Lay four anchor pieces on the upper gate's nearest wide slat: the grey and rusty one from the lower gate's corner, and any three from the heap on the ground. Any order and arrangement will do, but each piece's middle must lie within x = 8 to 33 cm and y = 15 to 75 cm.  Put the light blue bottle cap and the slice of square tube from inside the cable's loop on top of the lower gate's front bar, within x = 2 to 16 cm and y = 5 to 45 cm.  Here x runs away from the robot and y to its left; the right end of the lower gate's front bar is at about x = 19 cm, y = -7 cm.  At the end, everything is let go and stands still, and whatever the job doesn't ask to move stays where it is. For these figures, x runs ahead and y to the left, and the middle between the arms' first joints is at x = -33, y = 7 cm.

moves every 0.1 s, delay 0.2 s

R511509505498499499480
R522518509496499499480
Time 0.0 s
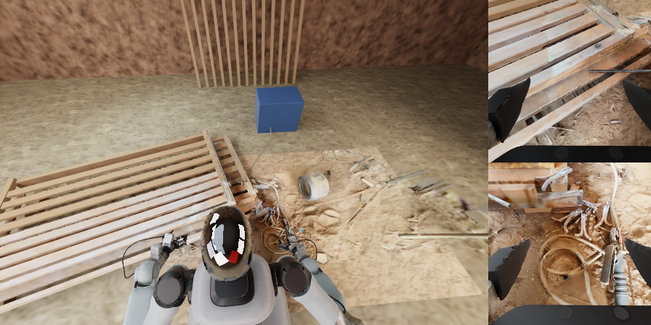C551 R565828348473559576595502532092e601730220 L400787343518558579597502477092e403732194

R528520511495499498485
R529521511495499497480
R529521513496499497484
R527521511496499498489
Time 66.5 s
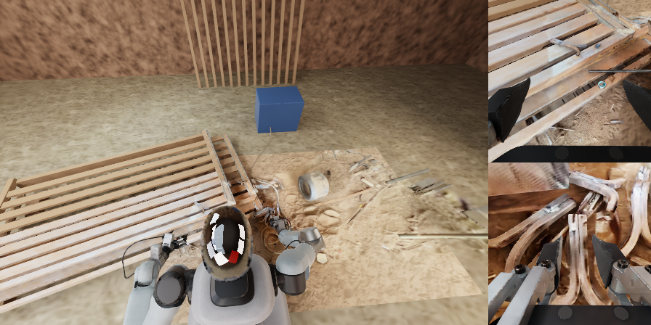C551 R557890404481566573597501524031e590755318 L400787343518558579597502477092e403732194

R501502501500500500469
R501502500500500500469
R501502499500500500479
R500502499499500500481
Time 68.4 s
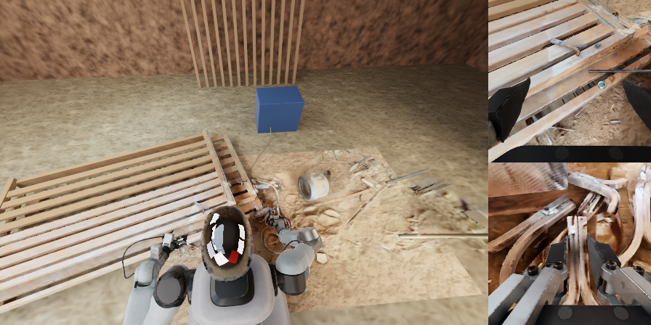C551 R558889404481567572597501524020e592752318 L400787343518558579597502477092e403732194

R473450485499496501490
R461456487499496501490
R457457496499497501490
R453459504499497501490
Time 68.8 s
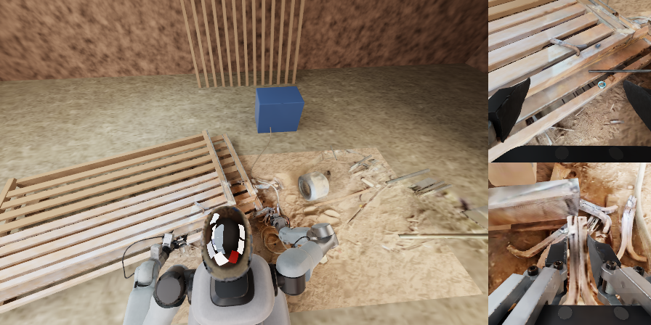C551 R552869400480568571596500527020e603739319 L400787343518558579597502477092e403732194

R455461508499497501490
R454463511500496501490
R455463514500497501490
R454464514500497501490
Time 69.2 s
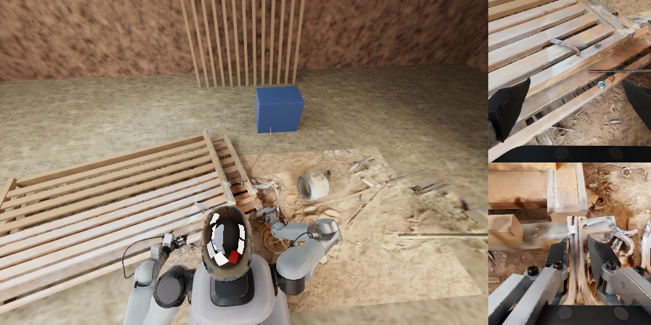C551 R534854402477569569595501531020e604733323 L400787343518558579597502477092e403732194

R452463514500497501490e488489521
R454464514500497500490e486489522
R453464514500496500490
R455465513499497500490
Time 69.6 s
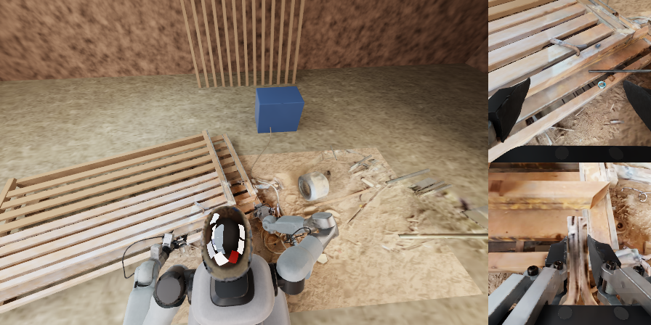C551 R519842406475570567594501534020e601730329 L400787343518558579597502477092e403732194

R454463514500497500490
R459468513
R465476511500498500490
R469480510500498500490
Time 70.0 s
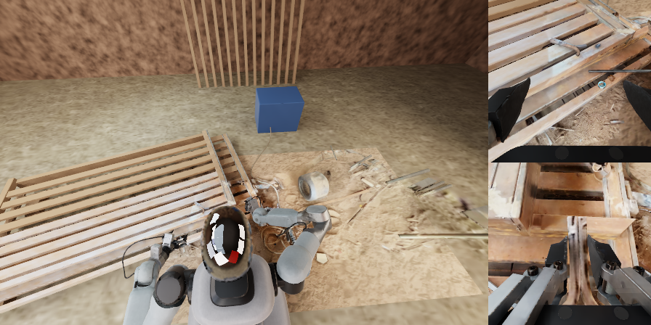C551 R499828412473571565593501538020e593727337 L400787343518558579597502477092e403732194

R467482513501498500490
R467486512500498500490
R466488511500498500490
R466491513500498499490
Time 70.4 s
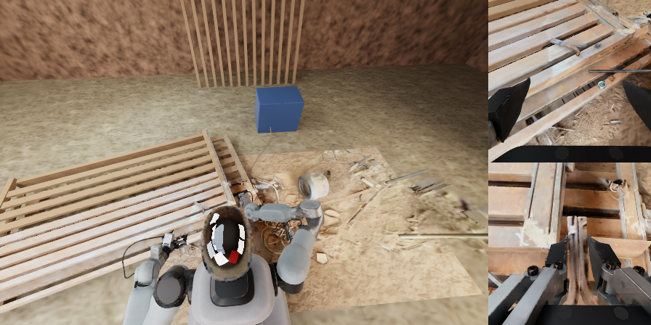C551 R486822415470572563591502541020e585727343 L400787343518558579597502477092e403732194

R465495512
R465497512500499500490
R466501511500498500490
R466504512e467501512
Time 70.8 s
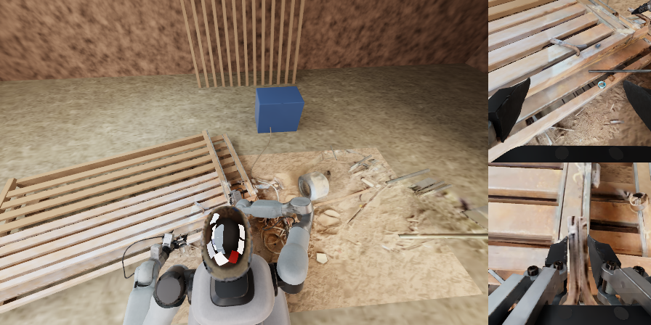C551 R471820418469573561590502543020e574728349 L400787343518558579597502477092e403732194

R467506511500499499490e465502511
R481503508
R481504508500499500490
R474508510
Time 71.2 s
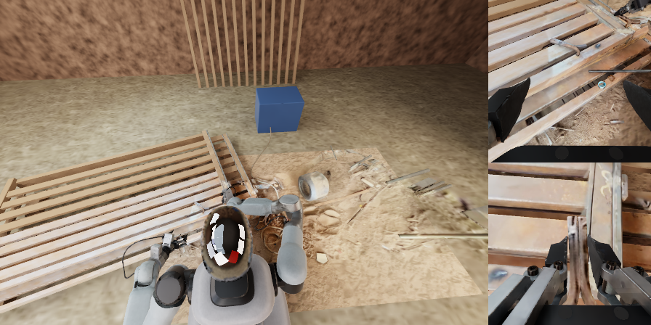C551 R459822421468573560589502545020e561729353 L400787343518558579597502477092e403732194

R464509508500498500490
R480506505
R483507507
R479511508499500499490
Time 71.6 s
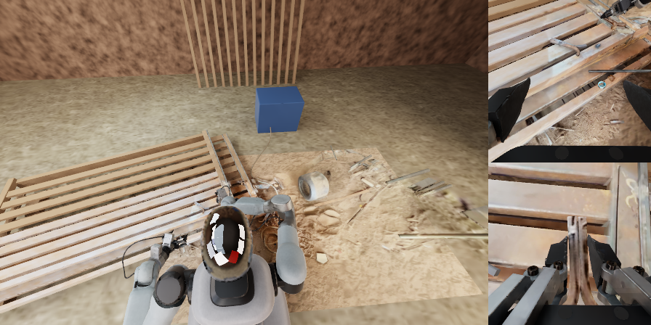C551 R448825423466573559588502547020e551732354 L400787343518558579597502477092e403732194

R474511505
R485507507500499499490
R493509506
R495511504e491513494
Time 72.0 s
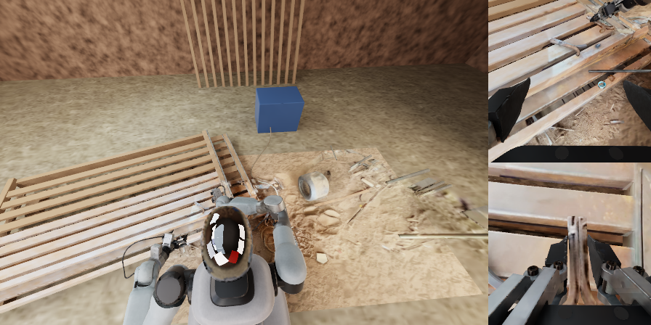C551 R439828425466574558588502548020e543734353 L400787343518558579597502477092e403732194

R495512501e492514493
R496510500
R496507502
R497504502
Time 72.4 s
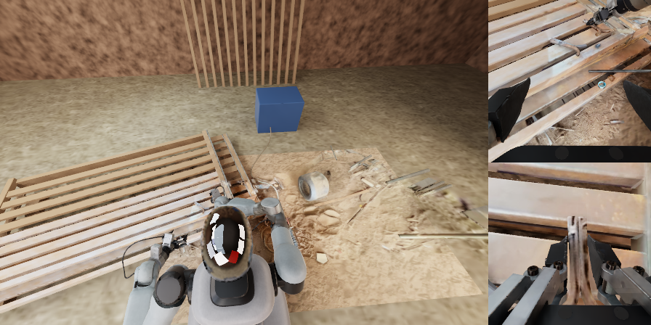C551 R438833426467574558587501548020e539737352 L400787343518558579597502477092e403732194

R499504502
R499506501
R500507501e498509495
R499506500e499510495
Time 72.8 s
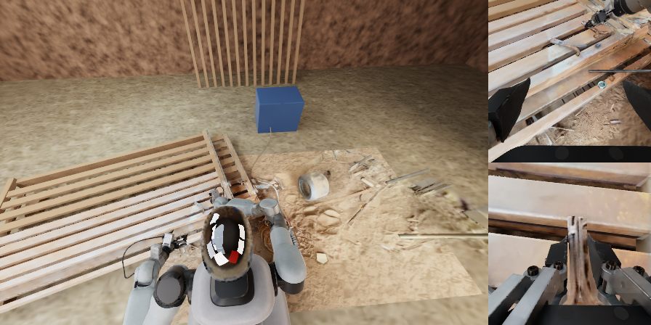C551 R437834427467574558588501548020e538738351 L400787343518558579597502477092e403732194

R500504500500501501514
R499501501500500500512
R499499501500500500510
hold
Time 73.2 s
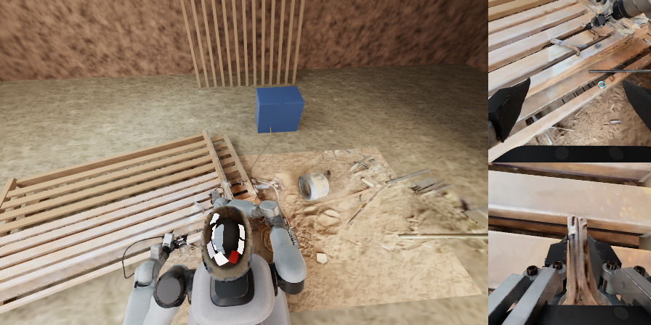C551 R437836427467574559588501548028e537741350 L400787343518558579597502477092e403732194

hold
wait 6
R508481496
R516462491500501500500
R524466492500502501500
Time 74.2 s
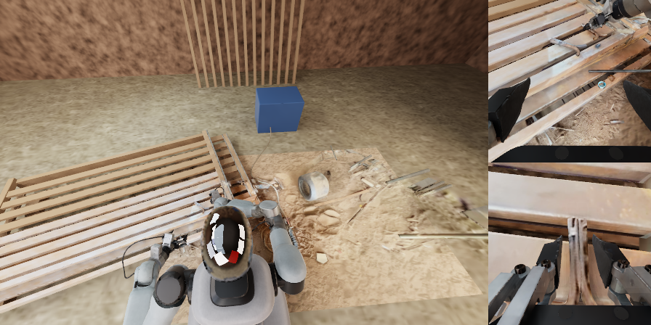C551 R438834426467574558588501548031e540740350 L400787343518558579597502477092e403732194

R527482490
R533492491500502500500
R534493494500503500500
R532493492499502500500
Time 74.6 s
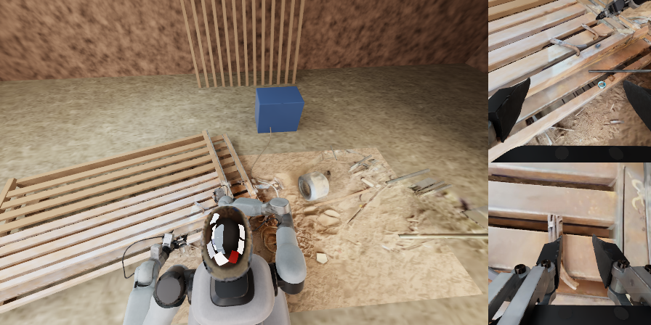C551 R451824424470574560590501544031e554736351 L400787343518558579597502477092e403732194

R534494493500503500500
R534497494500503500500
R534501492499503500500
R536504493
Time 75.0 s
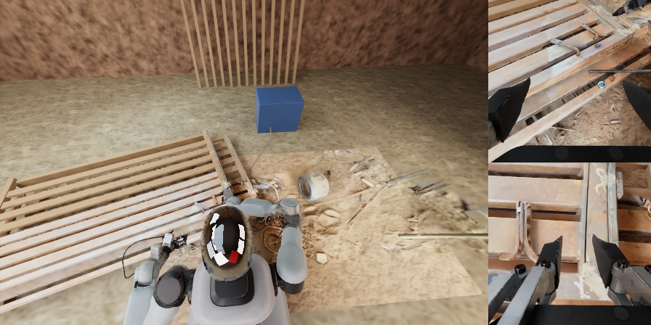C551 R464822421472574561591501541031e566734349 L400787343518558579597502477092e403732194

R535508492500503500500
R535511492500503500500
R534513491499502500500
R534514493499503500500
